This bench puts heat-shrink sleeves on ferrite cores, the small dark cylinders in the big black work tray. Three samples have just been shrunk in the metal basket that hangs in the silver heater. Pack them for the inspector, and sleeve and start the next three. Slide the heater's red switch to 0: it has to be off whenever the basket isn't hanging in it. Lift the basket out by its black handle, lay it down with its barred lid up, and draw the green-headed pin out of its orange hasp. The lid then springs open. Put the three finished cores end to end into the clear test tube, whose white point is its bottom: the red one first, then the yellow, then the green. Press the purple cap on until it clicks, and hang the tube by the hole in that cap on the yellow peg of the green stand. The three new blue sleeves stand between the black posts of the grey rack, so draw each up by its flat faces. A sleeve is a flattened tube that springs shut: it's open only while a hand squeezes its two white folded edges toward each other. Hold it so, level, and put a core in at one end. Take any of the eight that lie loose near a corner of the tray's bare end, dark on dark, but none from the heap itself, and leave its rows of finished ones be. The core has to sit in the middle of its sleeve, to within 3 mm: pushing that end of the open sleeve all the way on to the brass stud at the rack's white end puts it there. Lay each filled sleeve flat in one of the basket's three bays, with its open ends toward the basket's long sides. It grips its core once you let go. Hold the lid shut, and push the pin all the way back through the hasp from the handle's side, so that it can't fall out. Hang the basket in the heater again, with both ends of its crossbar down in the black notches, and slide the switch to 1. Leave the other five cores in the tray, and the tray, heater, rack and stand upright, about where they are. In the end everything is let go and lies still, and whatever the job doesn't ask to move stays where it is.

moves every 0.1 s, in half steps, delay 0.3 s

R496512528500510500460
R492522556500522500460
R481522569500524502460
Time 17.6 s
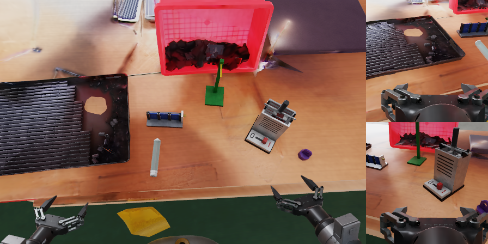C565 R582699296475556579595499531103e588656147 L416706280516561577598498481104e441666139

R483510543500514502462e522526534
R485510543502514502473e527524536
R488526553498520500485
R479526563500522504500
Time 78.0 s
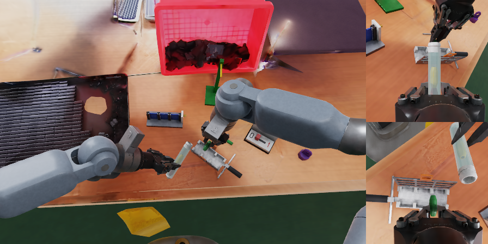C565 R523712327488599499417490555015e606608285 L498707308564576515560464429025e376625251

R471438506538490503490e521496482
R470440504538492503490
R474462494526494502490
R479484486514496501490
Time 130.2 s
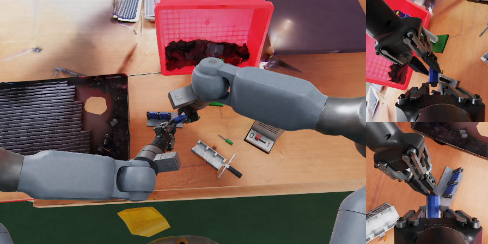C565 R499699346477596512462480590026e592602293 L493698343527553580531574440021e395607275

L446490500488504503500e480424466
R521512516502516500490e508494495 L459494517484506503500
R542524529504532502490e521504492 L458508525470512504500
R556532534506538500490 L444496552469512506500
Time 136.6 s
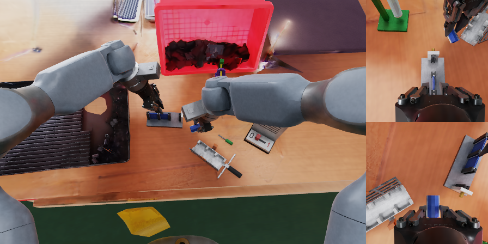C565 R514716344487598512461484591026e574578293 L482707358534594498496500400021e420595288

R511502463493470489490e504506502 Le490510497
R510502469493474491490e514514503
R508504473494480496490
R503504484498488496490
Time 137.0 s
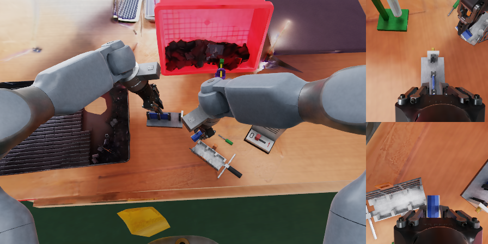C565 R516716335493600504437493577026e572577293 L482708358534594498496500400021e419596288

R505504486498490496490
R507502486496490496490e510512503
R509502487496490496490e516514503
R505504486498490498490
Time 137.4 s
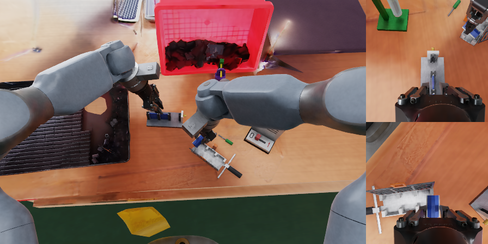C565 R516716331495600501429496570026e573578293 L482708358534594498496500400021e419596288

R505502486498490496490
R505502486496490496490
R505502492498492496490e510512503
R506502498e514512501
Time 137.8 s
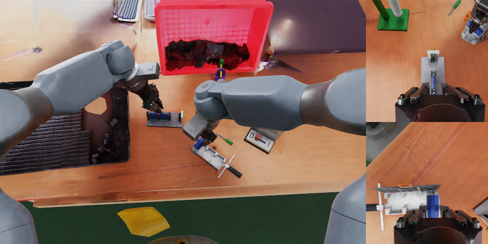C565 R517716329498600498424499565026e574579293 L482708358534594498496500400021e419596288

R502504498
R502502498
R504502498
R504502498
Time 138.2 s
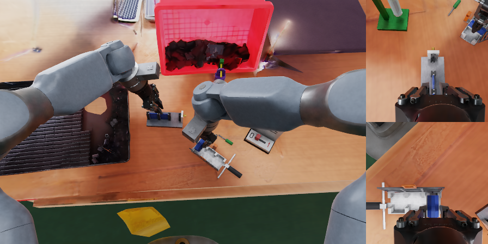C565 R518716328499600498422501562026e575580293 L482708358534594498496500400021e419597288

R504502498
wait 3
R502510500 L506516498
R502518500 L510532499
R502522500 L514540497
R500516502e510522505 L514534499
R500512502e514522505 L510526501
R496510500 L506514500e496518502
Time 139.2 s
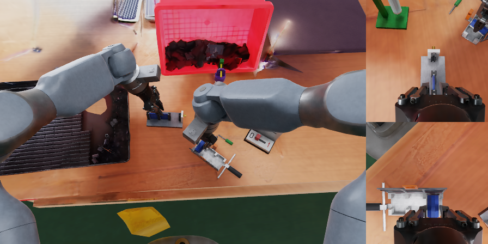C565 R518719327500600497422501562026e575582294 L483713358534594498496499400021e419599288

R494508498 L504504500e494512500
R496510500494500506490 L504498500
R496512502489500509490
R502512506489502509490
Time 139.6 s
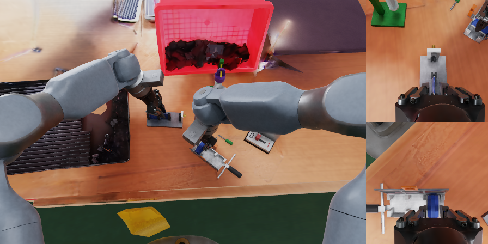C565 R518721327500600497422502562026e577585295 L484716358534594498496500400021e420602289

R500508506493502508490e518524501
R500506504494502506490e518524501
R500510502491500507490
R498510504491500509490
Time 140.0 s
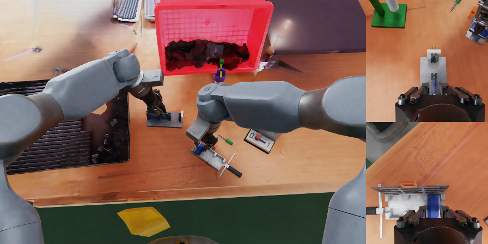C565 R518723327495599491421501562026e578589295 L485716358534594498496500400021e420603289

R500506506496502506490
R500500506
hold
hold
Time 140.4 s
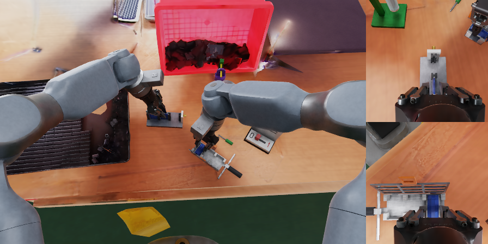C565 R518725327490598485421501562026e581593295 L485716358534594498496500400021e420603289

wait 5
R498500500500500500514 L500500500500500500479
R498500500500500500510 L500500500500500500479
R498500500500500500509 L500500500500500500487
hold
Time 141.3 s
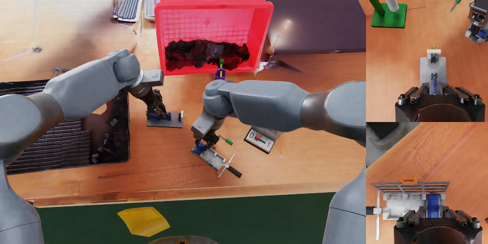C565 R518725327489598485422501562026e581593296 L485716358534594498496500400017e420603289

hold
hold
hold
R502488500
